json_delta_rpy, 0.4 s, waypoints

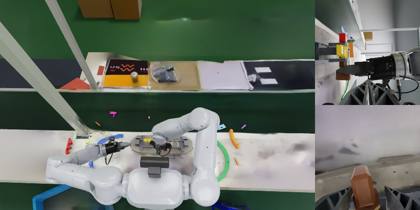R 292 -13 80, -4 1 -100, 20 98 0, 34. L 295 184 160, 25 -97 -1, -2 -2 100, 0. Camera -124 -32 1317, 53 4 -85, 3 -100 -2

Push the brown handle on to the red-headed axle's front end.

{"right": {"position": {"x": 0.5, "y": -0.3, "z": -1.4}, "rotation": {"roll": -0.1, "pitch": -0.3, "yaw": 0.0}, "grip": 0.00}, "left": {"position": {"x": 0.2, "y": 0.1, "z": 0.2}}}
